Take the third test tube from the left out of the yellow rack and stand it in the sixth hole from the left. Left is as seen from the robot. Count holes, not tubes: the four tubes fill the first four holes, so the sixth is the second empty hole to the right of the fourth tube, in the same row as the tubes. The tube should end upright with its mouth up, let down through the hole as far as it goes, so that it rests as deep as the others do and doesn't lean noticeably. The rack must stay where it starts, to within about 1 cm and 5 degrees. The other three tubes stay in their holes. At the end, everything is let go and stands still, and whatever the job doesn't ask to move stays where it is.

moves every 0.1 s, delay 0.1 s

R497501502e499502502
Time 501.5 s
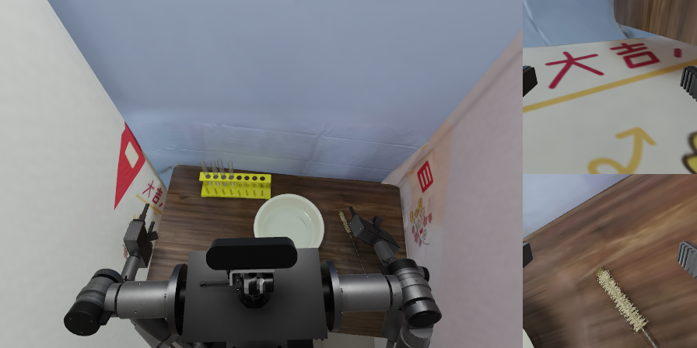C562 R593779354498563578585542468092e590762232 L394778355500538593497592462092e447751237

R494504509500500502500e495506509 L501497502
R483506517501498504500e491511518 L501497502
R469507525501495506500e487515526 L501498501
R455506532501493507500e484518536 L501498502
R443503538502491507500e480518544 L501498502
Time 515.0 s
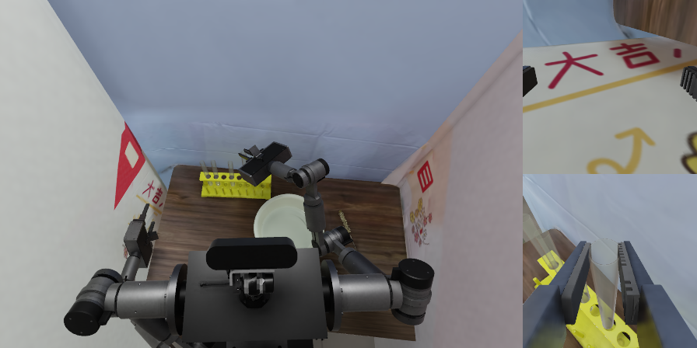C562 R482738397444556562574500567017e549751317 L394778355500538593497593462092e447751237

hold
R500497499
R500492500
R500490500
R500490500
R501490500
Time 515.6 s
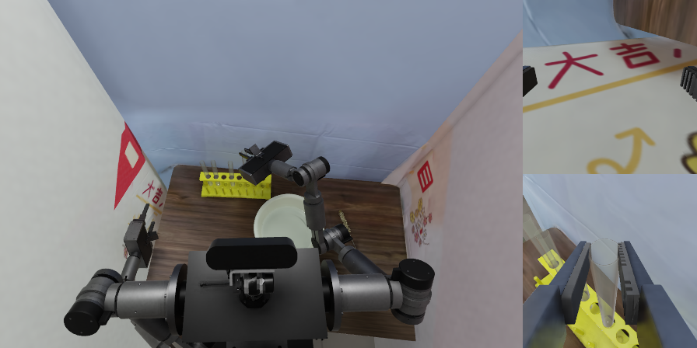C562 R482736397445557561574500567017e548750319 L394778355500538593497593462092e447751237

R503489500
R502495500
R500501500
R500503500
R500503501
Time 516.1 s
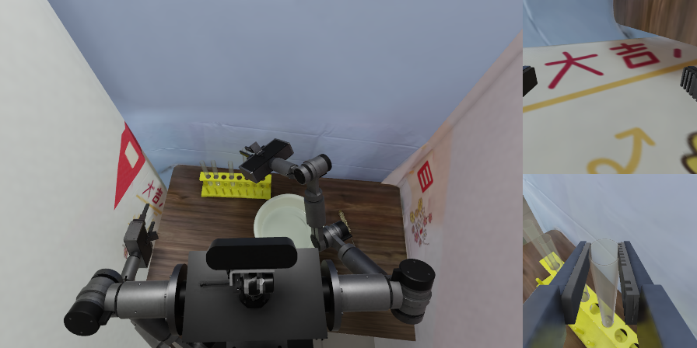C562 R483734397445557561575500567017e548749320 L394778355500538593497593462092e447751237

R500503501
R500503500
R500503500
hold
hold
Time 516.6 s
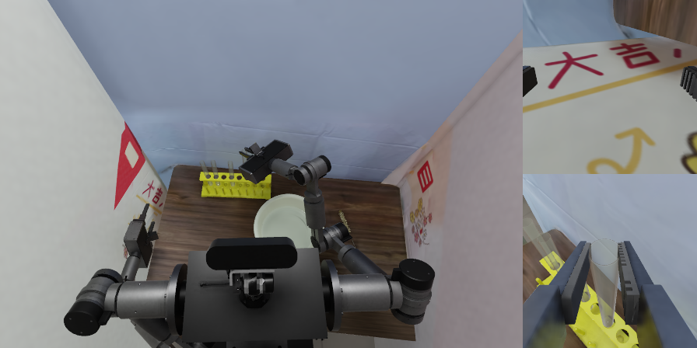C562 R483735397445557561575501567017e548749319 L394778355500538593497593462092e447751237

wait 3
R500501501
R500503501
R500504501
R500503501
R500503500
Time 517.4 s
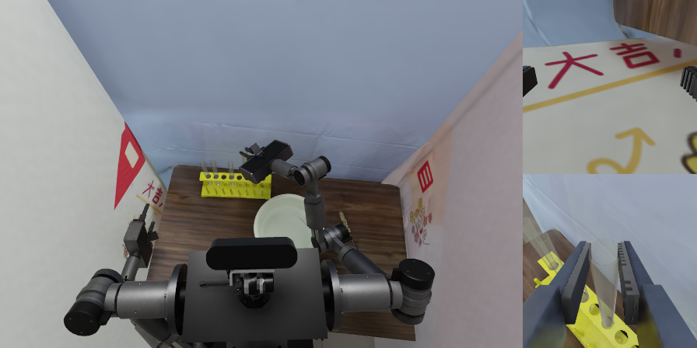C562 R483736398445556562575500566017e548750319 L394778355500538593497593462092e447751237

R500502500
R500502500
R500503500
R500504500
R500504500
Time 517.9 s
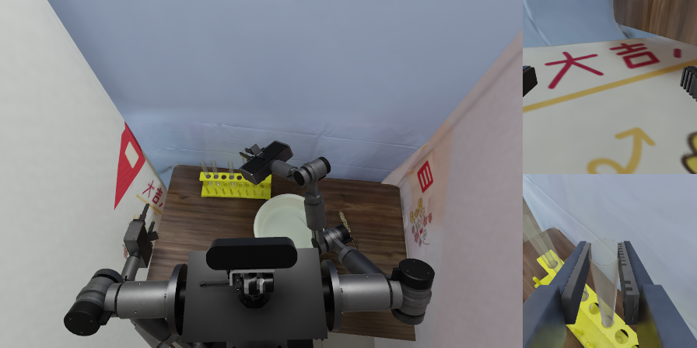C562 R483737398445556562575500567017e549751318 L394778355500538593497593462092e447751237

R500503500
R500503500
R500503501
R500503500
R500503500
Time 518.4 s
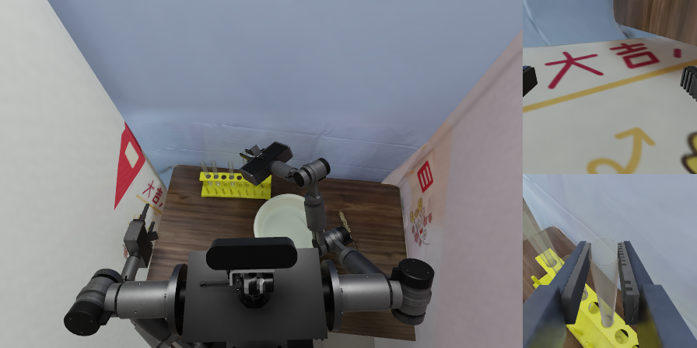C562 R483739398445556562575500567017e549752317 L394778355500538593497593462092e447751237

hold
hold
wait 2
R499505500
R500510500
R500512500
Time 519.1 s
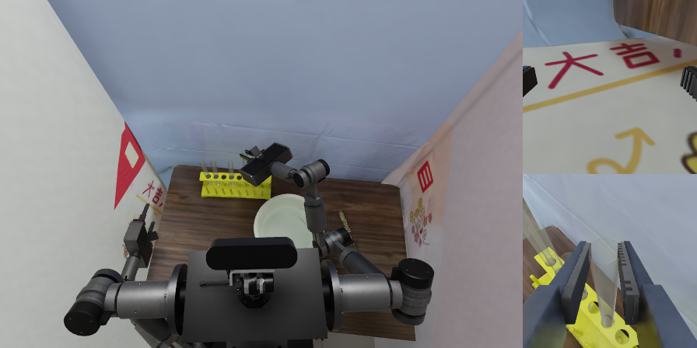C562 R483741398445556562575500567017e550753316 L394778355500538593497593462092e447751237

R500511500
R500507500
R500506500
R500508500
R500508500
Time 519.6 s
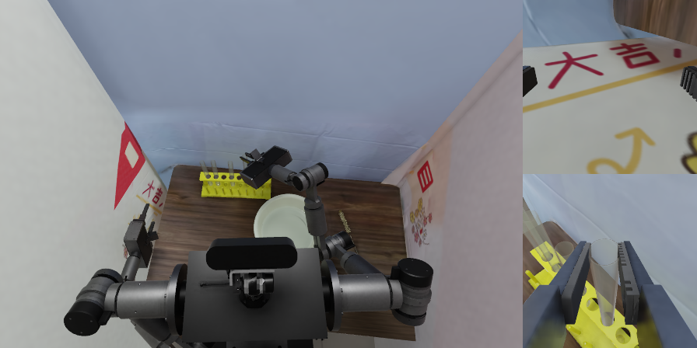C562 R483746398445556562575500567017e551756313 L394778355500538593497593462092e447751237

R500507500
R500507500
R500506500
R500505500
R500505500
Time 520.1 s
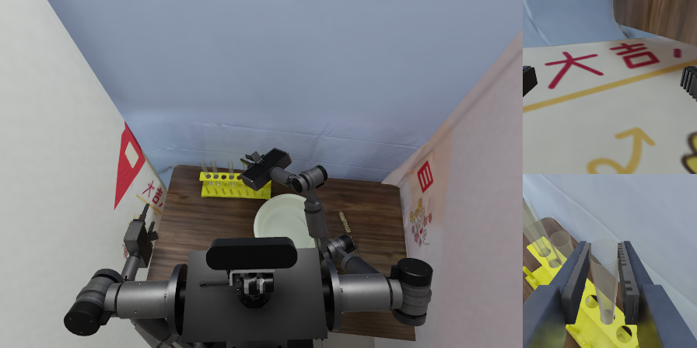C562 R483749398445556562575500567017e552757312 L394778355500538593497593462092e447751237

R500505500
R500504500
R500504501
R500503500
R500503500
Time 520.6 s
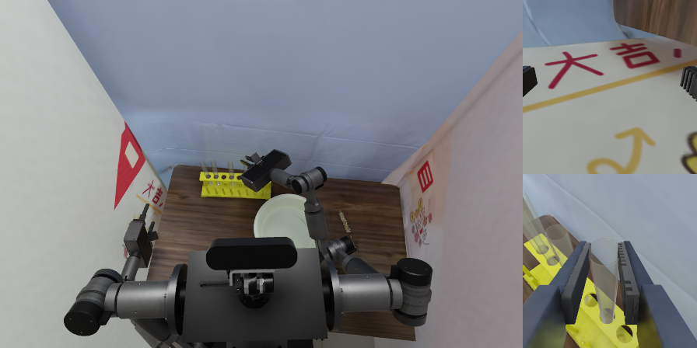C562 R483751398445556562575500567017e553758311 L394778355500538593497593462092e447751237

R500502500
R500502500
R500503500
R500503500
R500503500
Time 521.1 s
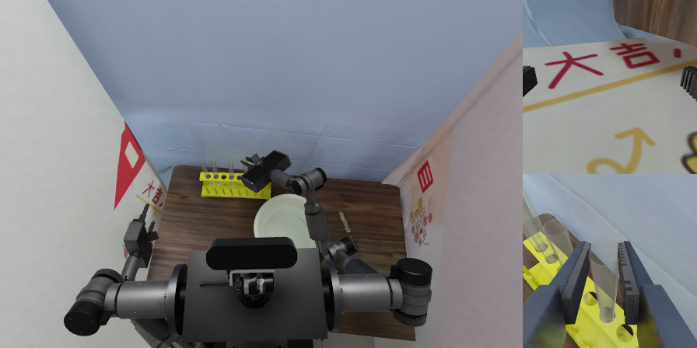C562 R483753398445556562575500567017e553759310 L394778355500538593497593462092e447751237

R500503500
R500504500
R500503500
R500502500
hold
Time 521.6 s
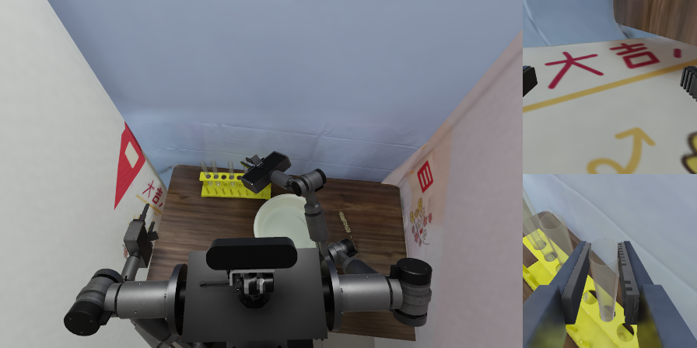C562 R483754398445556562575500567017e554760309 L394778355500538593497593462092e447751237

hold
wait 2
R500500500500500500516
R500500500500500500516
R502498498500500500528
R504495495500500500520
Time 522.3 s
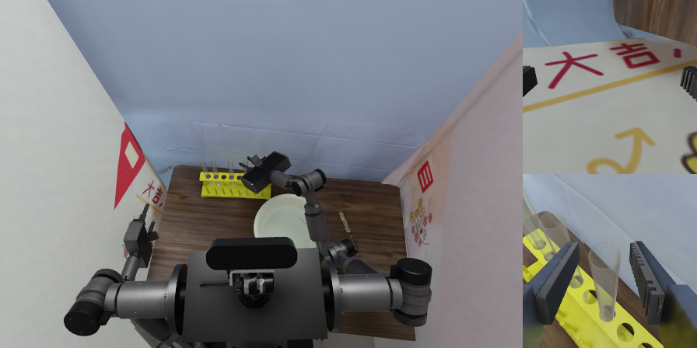C562 R483754398445556561575500567041e554760309 L394778355500538593497593462092e447751237

R510487486500500500530
R516480479500500500520
R518477476500500500531
R518477475500500500521
R511486486500500500512
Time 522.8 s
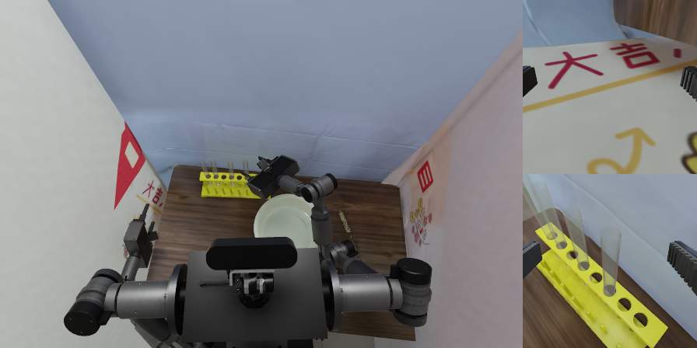C562 R491745387445557561574500567091e554760309 L394778355500538593497593462092e447751237

R502496497
hold
hold
hold
hold
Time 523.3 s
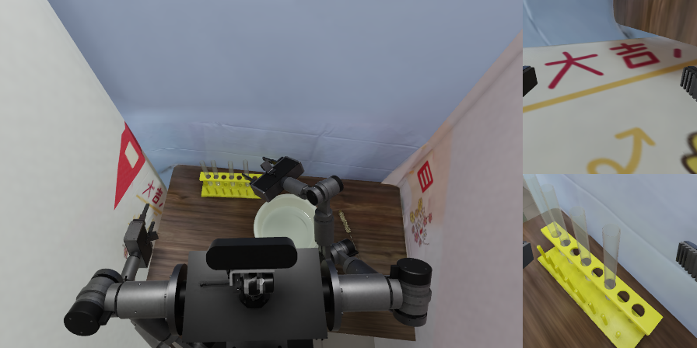C562 R492743386445557561574499567091e554760309 L394778355500538593497593462092e447751237

hold
hold
hold
hold
hold
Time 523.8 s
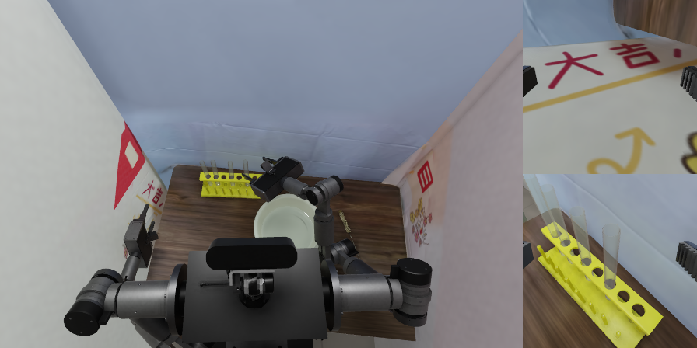C562 R492743386445557561574500567091e554760309 L394778355500538593497593462092e447751237

hold
hold
hold
hold
hold
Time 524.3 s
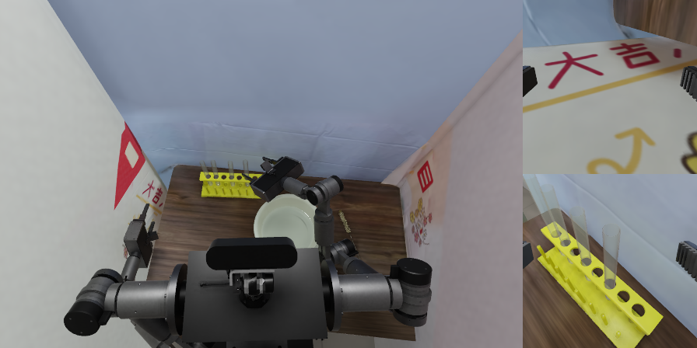C562 R492743386445557561574500567091e554760309 L394778355500538593497593462092e447751237

done
